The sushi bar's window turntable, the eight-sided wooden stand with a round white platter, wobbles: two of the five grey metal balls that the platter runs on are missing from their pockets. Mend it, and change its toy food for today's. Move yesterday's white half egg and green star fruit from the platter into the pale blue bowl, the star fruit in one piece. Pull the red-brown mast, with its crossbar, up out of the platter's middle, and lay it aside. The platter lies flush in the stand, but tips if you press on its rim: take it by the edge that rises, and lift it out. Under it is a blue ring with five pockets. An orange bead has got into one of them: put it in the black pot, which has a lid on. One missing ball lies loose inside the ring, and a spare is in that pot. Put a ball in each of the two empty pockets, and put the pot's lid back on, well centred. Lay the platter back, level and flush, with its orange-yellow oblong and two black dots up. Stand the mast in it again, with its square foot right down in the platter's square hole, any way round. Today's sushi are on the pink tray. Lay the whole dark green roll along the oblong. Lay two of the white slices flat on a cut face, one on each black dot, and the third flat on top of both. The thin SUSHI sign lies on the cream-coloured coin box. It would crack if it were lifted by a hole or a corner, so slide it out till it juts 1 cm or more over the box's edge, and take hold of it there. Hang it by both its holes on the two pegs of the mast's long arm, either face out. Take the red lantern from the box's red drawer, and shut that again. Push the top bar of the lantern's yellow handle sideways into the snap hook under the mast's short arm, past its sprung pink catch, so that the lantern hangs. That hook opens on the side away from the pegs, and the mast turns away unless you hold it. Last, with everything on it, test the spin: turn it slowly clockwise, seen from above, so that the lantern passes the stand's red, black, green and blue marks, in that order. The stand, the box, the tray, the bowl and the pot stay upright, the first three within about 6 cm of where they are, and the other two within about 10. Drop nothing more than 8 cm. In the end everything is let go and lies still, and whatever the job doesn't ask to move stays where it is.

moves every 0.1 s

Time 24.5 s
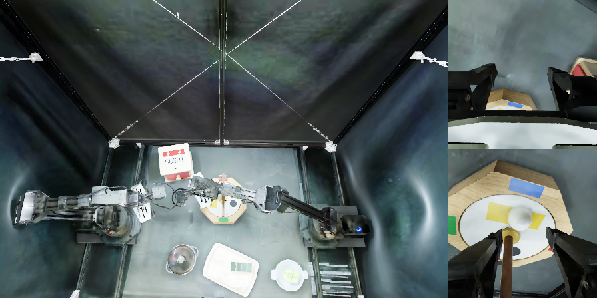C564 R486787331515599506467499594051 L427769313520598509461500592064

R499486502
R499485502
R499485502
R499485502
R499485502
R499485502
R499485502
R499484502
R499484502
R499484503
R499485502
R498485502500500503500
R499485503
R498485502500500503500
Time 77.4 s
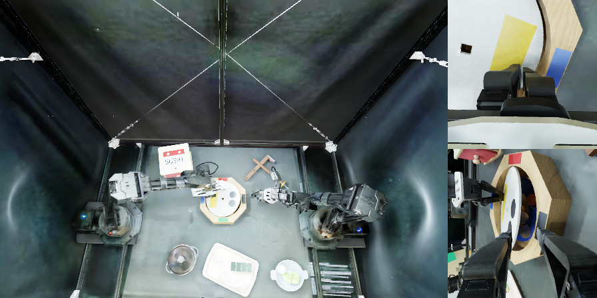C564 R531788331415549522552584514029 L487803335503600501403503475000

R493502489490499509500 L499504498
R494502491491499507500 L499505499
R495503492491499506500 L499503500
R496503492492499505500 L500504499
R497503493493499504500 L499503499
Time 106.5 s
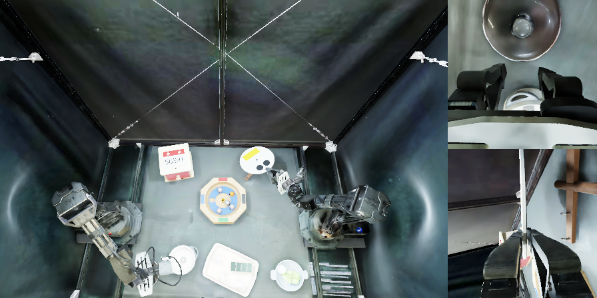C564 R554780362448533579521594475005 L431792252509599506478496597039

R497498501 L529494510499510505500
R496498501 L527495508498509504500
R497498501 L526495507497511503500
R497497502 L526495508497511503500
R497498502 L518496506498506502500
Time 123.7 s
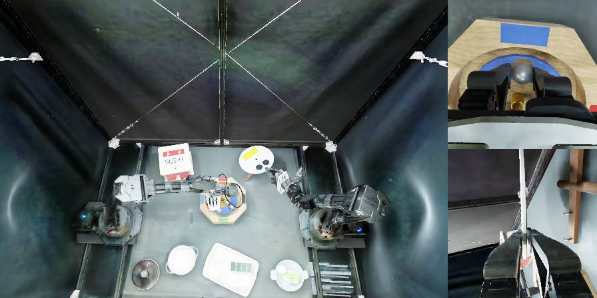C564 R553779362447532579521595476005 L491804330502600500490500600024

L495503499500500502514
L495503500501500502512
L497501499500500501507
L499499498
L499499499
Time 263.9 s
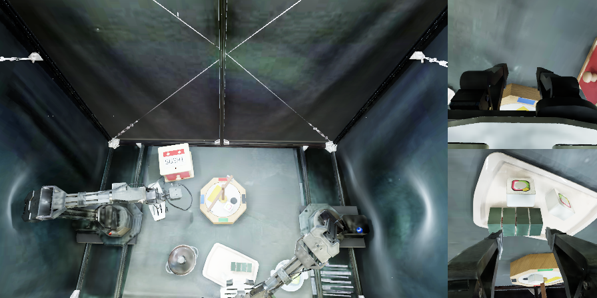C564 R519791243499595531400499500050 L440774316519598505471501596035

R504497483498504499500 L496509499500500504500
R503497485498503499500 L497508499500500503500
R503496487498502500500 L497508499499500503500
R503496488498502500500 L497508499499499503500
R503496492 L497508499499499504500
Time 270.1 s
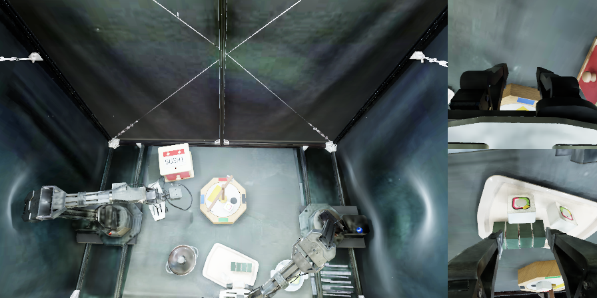C564 R519796239501595530400499507050 L440775316519598505471500596035

R507507499501499498500 L497508499499499503500
R506507500 L497509499499499504500
R506507500 L497508499500500503500
R506507500 L497508499500500503500
R505507501 L497508499499500503500
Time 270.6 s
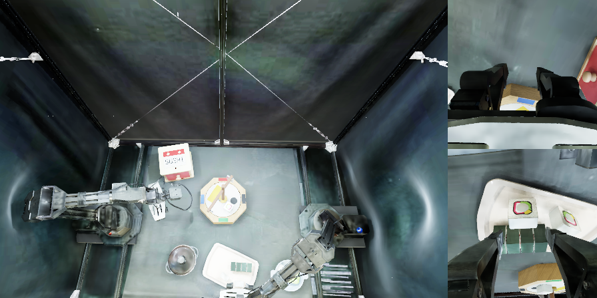C564 R520798240502595531400500507050 L440775316519598505471500596035

R505508501 L497508499499500503500
R505507501 L497508499500500503500
R506505501 L497508500500499503500
R505505501 L497509499500500504500
R505506502 L497508499499500503500
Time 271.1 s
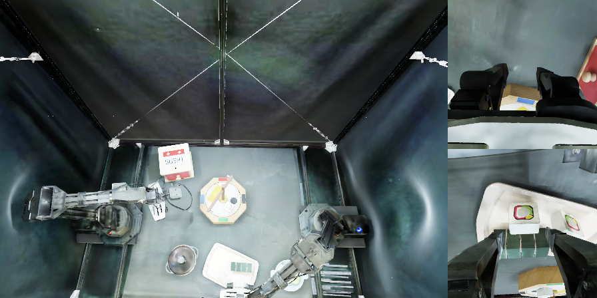C564 R520800240502595530400500507050 L440774316519598505471500596035

R504507502 L497508499499500503500
R504507503 L497508499499500503500
R504506502 L497508499500500503500
R504507502 L497508499500500503500
R504505502 L497508499500500503500
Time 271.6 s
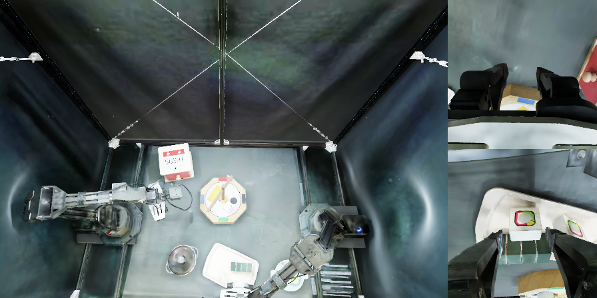C564 R520803240502595530400500506050 L440774316519598505471500596035

R504505502 L497508499499499504500
R503506503 L497508499499499504500
R504507504 L496509499499499504500
R503507504 L497508499500500503500
R503507505 L498508499
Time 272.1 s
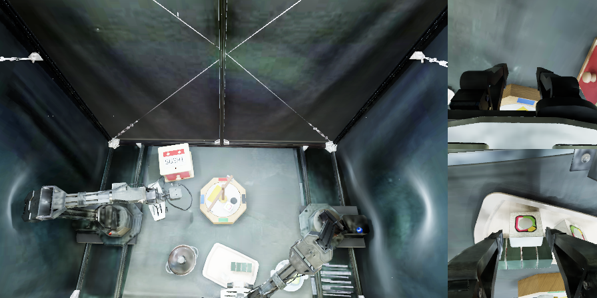C564 R520805240502595530400500506050 L440775316518598505471500596035

R503506505 L497508499499500503500
R503504504 L497508499499500503500
R503502503 L497508498499499503500
R502501504 L497508500500499503500
R503501503 L497508499500500503500
R503501503501501499492 L497509499500500504500
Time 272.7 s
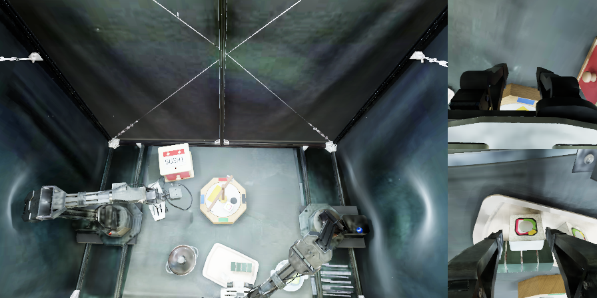C564 R520806240502595530400500506049 L440775316519598505471500596035

R503500503501501499492 L498508498499500503500
R500498501500500500484 L497508499499500503500
R499497500500500500484 L497508499499500503500
R499497500500500500484 L497508499500500503500
R498497500499500501484 L497509499500500504500
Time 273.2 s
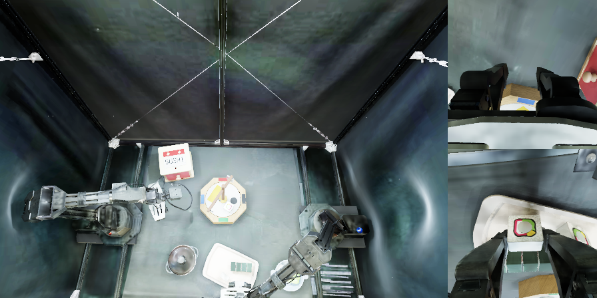C564 R521807241502595531400500507037 L440775316519598505471500596035

R499497500499500500492 L497508499499500503500
R499497500499500501492 L497508499499500503500
R500497500500500500492 L497508499499500503500
R499497500 L497509499500500504500
R500497500 L497508499500500503500
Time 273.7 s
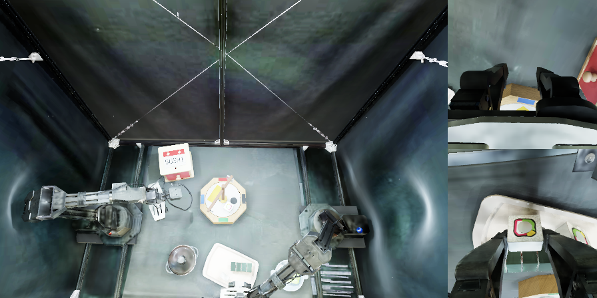C564 R520807241502595531400500507037 L440775316519598505471500596035

R500497501 L497508499500500503500
R500497501 L497509499499499504500
R500497500 L497508499499500504500
R500498500 L496509499499500504500
L497508499499499503500
R499497500 L497508499500499503500
R499496500 L497508499500500503500
R499497500 L497508499500500503500
R500497500 L498508499499500503500
R499497500 L497508499500500503500
R500497500 L497508499499500503500
R500497500 L497508499500500503500
R500498500 L497509499499500504500
R500498500 L497508499500500503500
R499497499 L497508499499500503500
R499497499 L497508499500500503500
R500497500 L497508499499500503500
R500498500 L497508499500500503500
R499478501498499501490 L497508499499500503500
R499457500496499501490 L497508499499500503500
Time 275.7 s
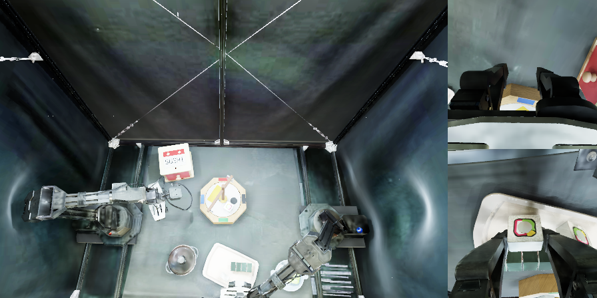C564 R521805241503595531400501506037 L440775316519598505471501596035

R504452510492501503490 L497508499500500503500
R508456520488502505490 L497508499500500503500
R513469530484504506490 L497508499500500503500
R515478536482505506490 L497508499499500504500
R513484529485504505490 L497508499499499504500
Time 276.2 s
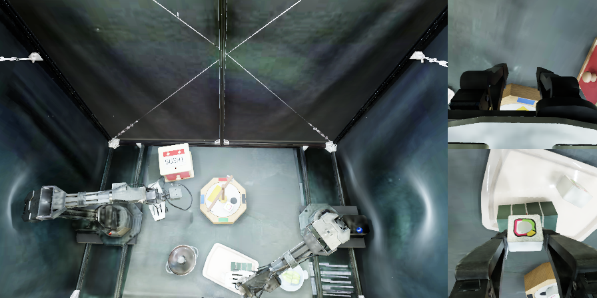C564 R524792251497599513401496511037 L440775316519598505471501596035

R513485529485504505490 L497508499499500503500
R516486530483504505490 L497508499500500503500
R514487526485504505490 L497508499500500503500
R513488529485505505490 L498508499500500503500
R516488530484504505490 L497508499499500503500
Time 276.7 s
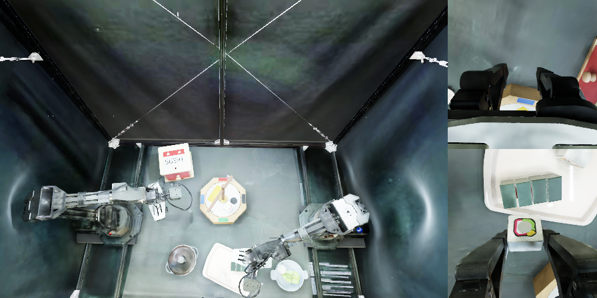C564 R529787264490599492402492517037 L440775316519598505471500596035

R514489525486504505490 L497508499499499503500
R512490529485506505490 L497508499499499503500
R513492531483505505490 L497508499499499503500
R511493526485505504490 L497508499500500503500
R508495529484507504490 L497508499500500503500
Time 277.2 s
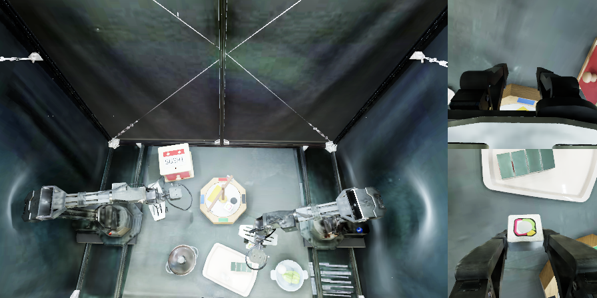C564 R533782278481594471404488525037 L440775316519598505471500596035

R509496529482506504490 L497508499500500503500
R507497524485506503490 L497508499500500503500
R506500527484507502490 L497508499499500503500
R505504527481505503490 L497508499499500503500
R504504524484505502490 L497508499499500503500
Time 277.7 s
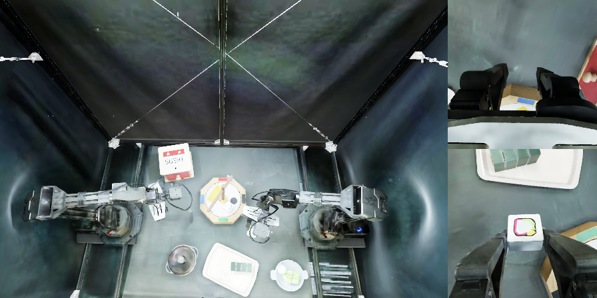C564 R534781291472584453407487533037 L440775316519598505471501596035

R500504526484506502490 L497508499500500503500
R497504526482505503490 L497508500500499503500
R496503525484505503490 L497508500500500503500
R493502529483506504490 L497508499499500503500
R490504531482505506490 L497509499499500504500
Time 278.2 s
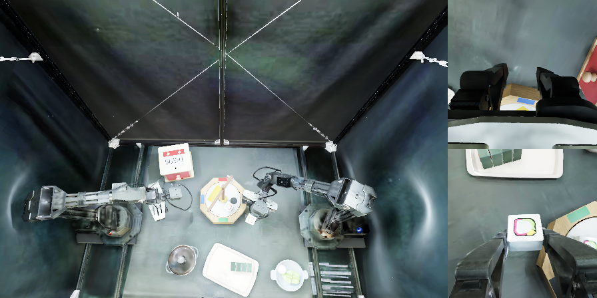C564 R533783304465570438409490541037 L440775316519598505471501596035

R492504527484505505490 L497508499499499503500
R491504530484506505490 L497508499500499503500
R489504531482506505490 L497508499500500503500
R491503527484505505490 L497509499499500504500
R490503531484505505490 L497508499499500503500
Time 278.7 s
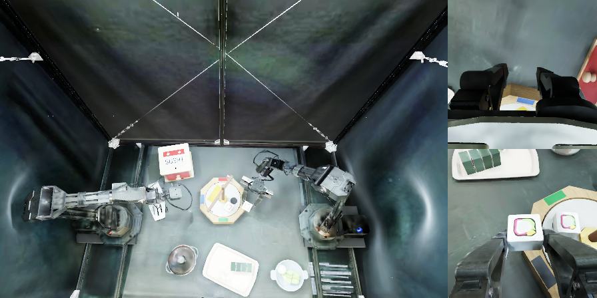C564 R529785318455552427413494549037 L440775316519598505471501596035

R490502531484504506490 L497508499499500503500
R491502529485504506490 L497508499500500503500
R490504524487504505490 L497508499500500504500
R489505517489503504490 L497508499500500503500
R489505512491503504490 L496509499499500504500
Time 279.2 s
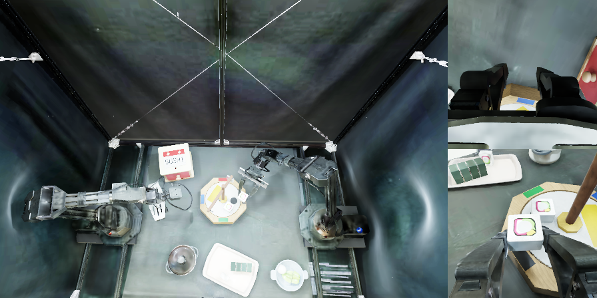C564 R525788329449535421416499554037 L440775316519598505471500596035

R490504506494502503490 L497508499499500503500
R491504500497501502490 L497508499499500503500
R492503497 L497508499500500503500
R493502496 L497508499500500503500
R493502495 L497508499500500503500
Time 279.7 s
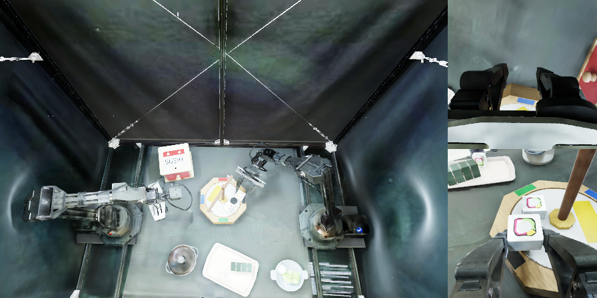C564 R522791330447532421417499555037 L440775316519598505471500596035

R493502493 L497508499499500503500
R494502494 L496509499499500504500
R494500495 L497508499500499503500
R497499497 L496509499500500504500
R498498498499499501490 L497509499499500504500
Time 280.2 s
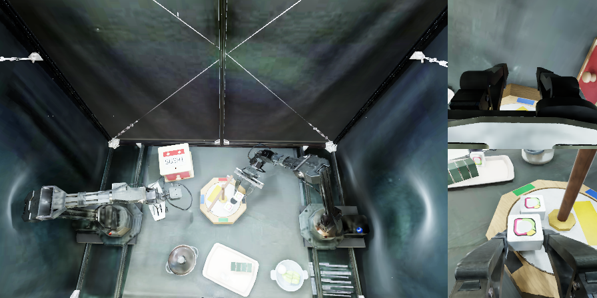C564 R521792329448532421417499555037 L440775316519598505471500596035

R499498497 L497508499499500503500
R499497497 L496509499499500504500
R499498497 L497508499500500503500
R499498497 L497508499500500503500
R500498497 L497508499500500503500
R500497496 L497508499499500503500
R500497496 L497508499499500504500
R500497496 L497508499499500503500
R500497496 L497508499500500503500
R499498496 L497508499500500503500
R500497497 L497508499500500503500
R500497496 L497508499500500503500
R500498497 L497508499499500503500
R500498497 L497509499499500504500
R500497496 L497508499499499503500
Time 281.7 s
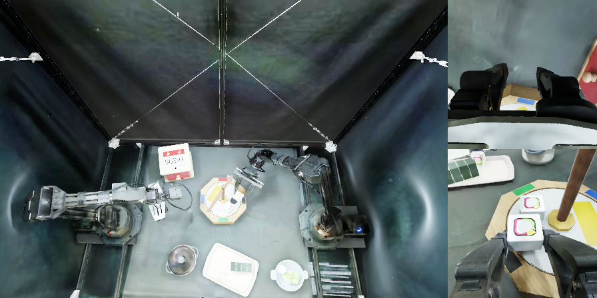C564 R521792330448532421416499555037 L440774316519598505471501596035

R500497496 L497508499500500503500
R499498496 L497508499500500503500
R499498497 L497508499500500503500
R499498496 L497508499499500503500
R499498497 L497509499499500504500
R500497496 L497508499500500503500
R500497497 L497508499500500503500
R500498497 L497509499500500504500
R499498497 L497508499500500503500
R500498497 L497508499499499503500
R499498497 L497509499499500504500
R500497496 L497508499499500503500
R499498497 L497508499499500503500
R499498496 L497508499499500503500
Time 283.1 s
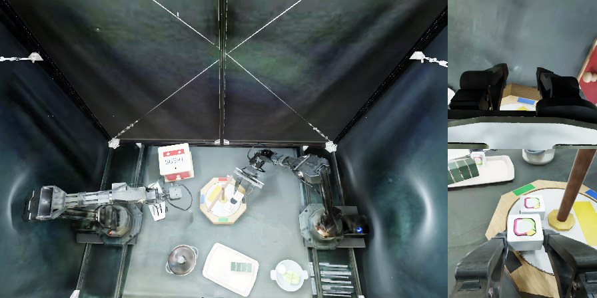C564 R521792330448532421416499555037 L440774315519598505471501596035

R499498497 L497509499500500504500
R499498496 L497509499500500504500
R499498497 L497508499500499503500
R499498496 L496508499499499503500
R500498497 L497509499499500504500
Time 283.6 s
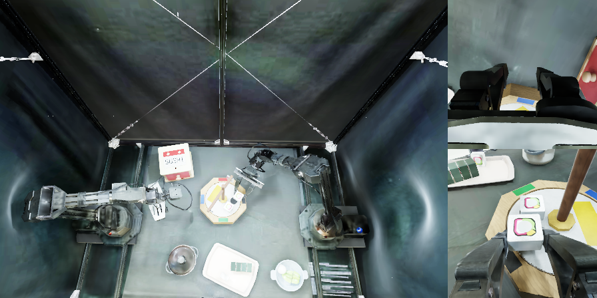C564 R521792330448532421416499555037 L440774316519598505471501596035

R499498497 L497509499499500504500
R500498497 L497509499499500504500
R499498496 L497508499500500503500
R496501493497500500490 L497508499500500503500
R492505489496501500490 L497509499500500503500
R489505489497500500490 L497508499499500503500
R487504492499500501490 L497508499499500504500
R490502495 L496509499499500504500
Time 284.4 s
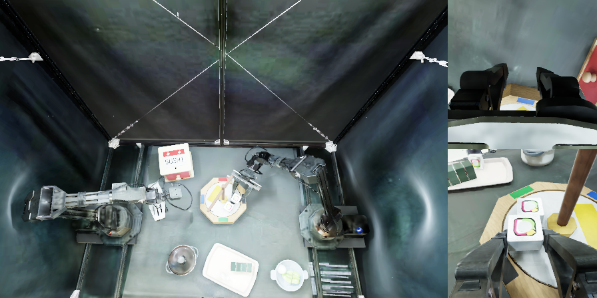C564 R517794327448530420416500555037 L440775316519598505471501596035

R493503497 L497508499499500503500
R494504497501500501490 L497508499499500503500
R496504497 L497508499500500503500
R496503496 L497508500500500503500
R498504496 L497508500500500503500
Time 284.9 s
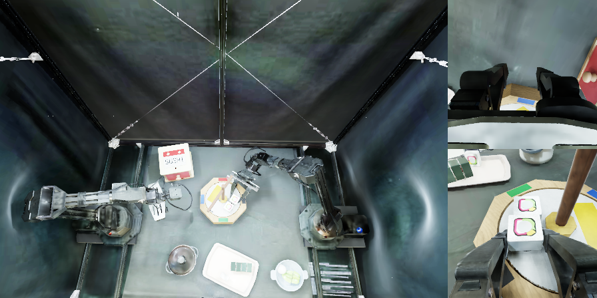C564 R516796327448531421416500555037 L440775316519598505471501596035

R498505497 L497508499500500504500
R498503496 L497508499500500503500
R498500497 L497508499499500503500
R498499497 L497509499499500504500
R498498497 L497508499499500503500
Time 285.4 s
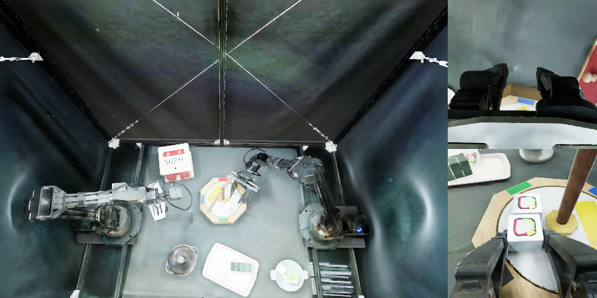C564 R516797327448531421416500555037 L440775316519598505471501596035

R498498497499500501514 L497508499500500503500
R498499497499500501509 L497508499500500503500
R499498499500500501505 L497509499500500504500
R500497499 L497508499499500503500
R501497499 L497508499499500503500
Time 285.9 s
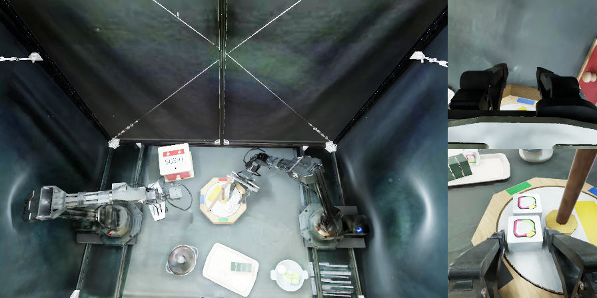C564 R516797327448531421416500555045 L440775316519598505471501596035

R501498499 L497509499499499504500
R500497498 L497508499500500503500
R500497498 L497508500500500503500
R500498498 L497508499500500503500
R500497499 L497509499500500504500
R500497498 L497508499499500503500
R500497498 L497508499499499503500
R500497499 L497508499499499504500
R500497498 L497508499500500504500
R500497498 L497509499500500504500
R500497498 L498508499
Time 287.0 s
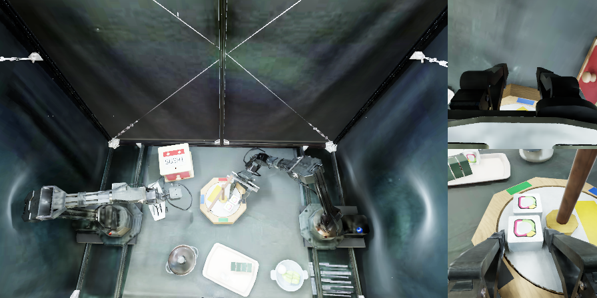C564 R516797327448531421416499555045 L440775316518598505471500596035

R500498499 L497508499499500503500
R500497498 L497508499499500503500
R500498498 L497508499499500503500
R500497498 L497508499499500503500
R500497499 L497509499500500503500
R500498498 L497508499500500503500
R500498498 L497509500500500504500
R500497499 L497508499499500504500
R500497499 L497508499499500503500
R500497498 L497508499499500503500
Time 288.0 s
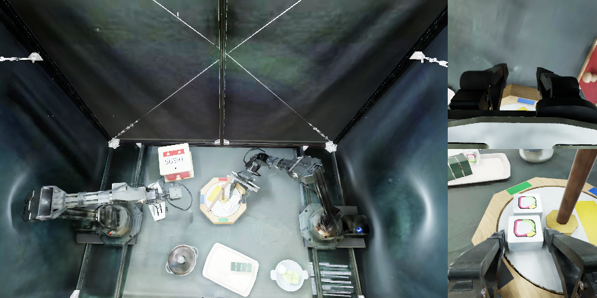C564 R516797327448531421416499555045 L440775315519598505471501596035

R500498499 L497508499500500503500
R500497499 L497508499500500503500
R500497499 L497508500500500503500
R500497499 L497509499499499504500
R500497499 L497508499499499504500
R504490505 L497508499500500503500
R508482512499502500500 L497508499499500503500
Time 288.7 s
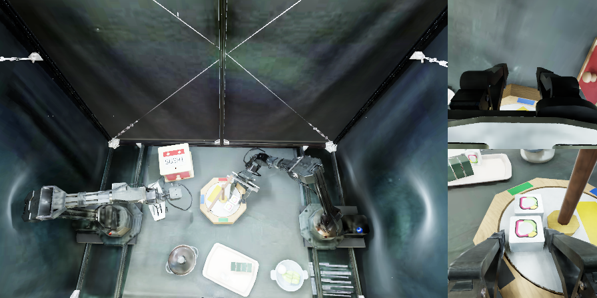C564 R517796327448531420416500554045 L440775316519598505471500596035

R510477516500502501500 L497509499499500503500
R509474519 L497508499499500503500
R519477512 L498508499500499503500
R527479506 L497508499500499503500
R522486502 L497508500500500503500
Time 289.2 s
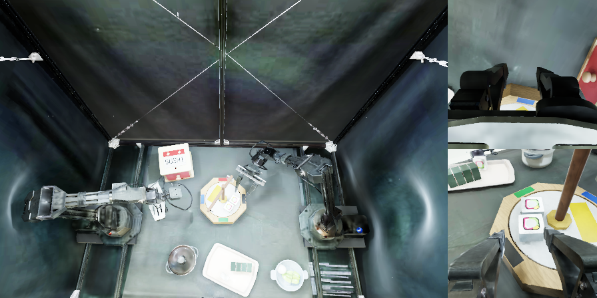C564 R524789332447531421417499556045 L440775316519598505470500596035

R512492501 L497508499500500504500
R508492489497502490513 L497509499499500504500
R510489479494504480513 L497508499499500503500
R513487475493506474508 L497508499499500503500
R514486473493506474500 L497508499500500503500
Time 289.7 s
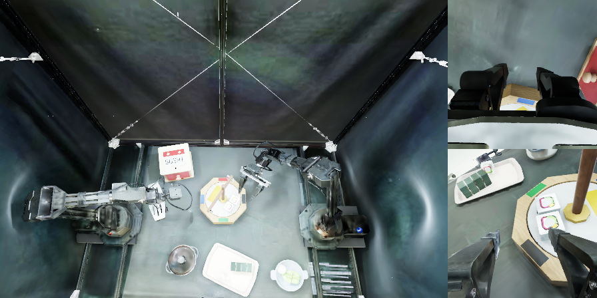C564 R528785327450537422424524560057 L440775316519598505471501596035

R514486474494508474500 L497508499500500503500
R515487474495509474500 L497509499500500504500
R514488474497510475500 L497508499499500503500
R514489473497511475500 L497508499499500503500
R511490471497511475500 L497508498499500503500
